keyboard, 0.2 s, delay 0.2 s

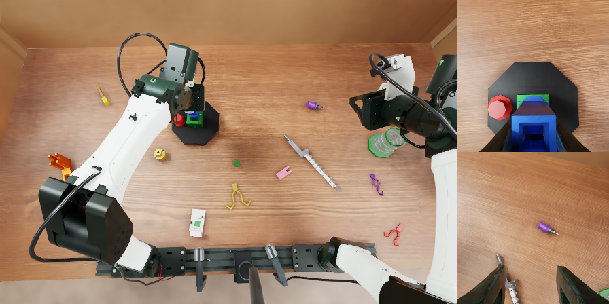R 296 493 291, -22 72 66, 96 3 29, 37. L -112 609 365, 1 87 50, 100 0 -3, 26. Camera 785, -1 95 32, 100 1 0

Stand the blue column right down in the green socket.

R> x1 L> x12
